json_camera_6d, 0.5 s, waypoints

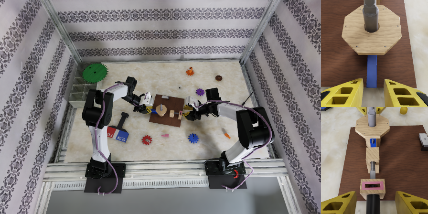R 137 27 997, -82 13 56, 21 -83 51, 39. L -61 14 1041, 73 46 51, -20 85 -48, 20. Camera 957, -1 -50 -87
{"right": {"position": [0.137, 0.027, 0.997], "rotation": [-0.532, -0.540, -0.652, 0.212, -0.831, 0.514], "gripper": 0.039}, "left": {"position": [-0.061, 0.014, 1.041], "rotation": [0.654, -0.247, -0.715, -0.200, 0.855, -0.478], "gripper": 0.020}}

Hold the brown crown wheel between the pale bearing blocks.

{"right": {"position": [0.143, 0.036, 1.001], "rotation": [-0.568, -0.507, -0.648, 0.193, -0.848, 0.494], "gripper": 0.039}, "left": {"position": [-0.078, 0.002, 1.031], "rotation": [0.679, -0.233, -0.696, -0.192, 0.859, -0.475], "gripper": 0.020}}
